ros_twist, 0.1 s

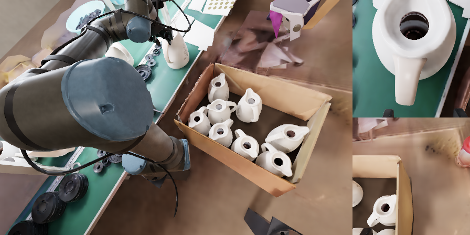R 377 -363 434, 49 2 -87, -2 -100 -3, 88. L 526 497 243, 26 10 -96, 36 -93 0, 56. Camera 79 -7 764, 22 41 -89, 50 -83 -25

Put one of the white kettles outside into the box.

right_twist: {linear: {x: 0.000, y: 0.000, z: 0.000}, angular: {x: 0.00, y: 0.00, z: 0.00}}
right_gripper: {position: 0.088}
left_twist: {linear: {x: 0.008, y: 0.030, z: -0.001}, angular: {x: 0.00, y: -0.01, z: -0.22}}
left_gripper: {position: 0.056}
